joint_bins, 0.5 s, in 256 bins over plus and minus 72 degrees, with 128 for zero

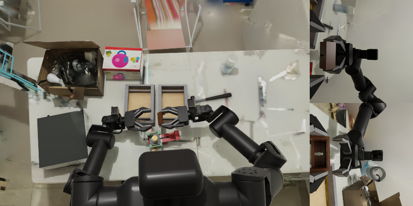R joints -22 -38 52 -86 -37 -7 54, 353 -9 171, -5 98 -18, 99 3 -15, 64. L joints -6 22 -22 -73 31 -16 -77, 356 50 171, 4 -99 11, -99 -2 15, 78. Camera 36 23 1308, 33 0 -94, -3 -100 -1

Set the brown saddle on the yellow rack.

128 132 128 129 126 128 127 55 128 128 128 128 128 128 128 186
